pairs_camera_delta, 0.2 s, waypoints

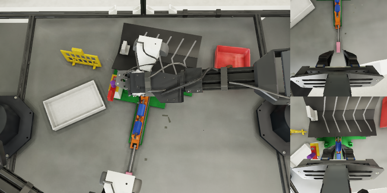R 2 -34 740, 8 -3 100, 98 20 -8, 20. L -59 254 653, 9 -16 98, 98 20 -6, 39. Camera 780, 0 -30 -95

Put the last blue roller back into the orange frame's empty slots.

R: position x=-2 y=+3 z=-4 rotation rx=+0.4 ry=-0.5 rz=-0.4 grip=-20 | L: position x=+0 y=+0 z=+0 grip=+1
